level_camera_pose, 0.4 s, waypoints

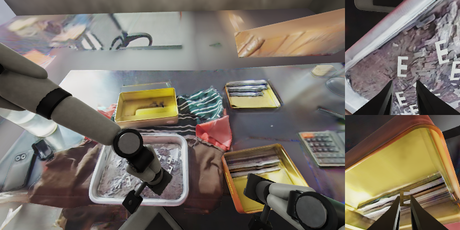R 257 521 75, 11 95 30, -92 -2 40, 12. L -71 537 96, -1 100 -2, -79 1 61, 29. Base. Camera 590, -2 81 58, 100 3 0
R564630269511595530408498540012 L482634274499600498421501561029 B500500500

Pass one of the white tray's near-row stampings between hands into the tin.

R565634269511596526409499542004 L482637274500600499422501563029
